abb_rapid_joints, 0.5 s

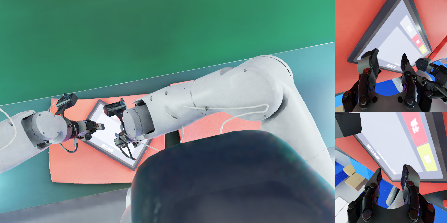R joints -157 105 135 -90 99 19 12, 243 166 63, -15 40 -90, 21 -88 -43, 44. L joints 141 40 -102 -110 -58 2 -22, 310 259 61, 2 -39 -92, 11 -92 39, 45. Camera 188 27 958, 15 -3 -99, -19 -98 0
T_ROB_R: MoveAbsJ [-157.4,104.9,134.7,-89.8,98.7,18.7,12.3], vmax, fine, tool0;
T_ROB_R: g_MoveTo 44.0;
T_ROB_L: MoveAbsJ [141.3,40.1,-101.7,-110.1,-58.4,1.6,-21.7], vmax, fine, tool0;
T_ROB_L: g_MoveTo 44.9;

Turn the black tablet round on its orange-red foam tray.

T_ROB_R: MoveAbsJ [-158.9,107.2,131.9,-76.2,79.8,13.0,33.6], vmax, fine, tool0;
T_ROB_R: g_MoveTo 44.2;
T_ROB_L: MoveAbsJ [135.4,28.9,-95.1,-124.9,-67.5,13.1,-3.4], vmax, fine, tool0;
T_ROB_L: g_MoveTo 44.4;
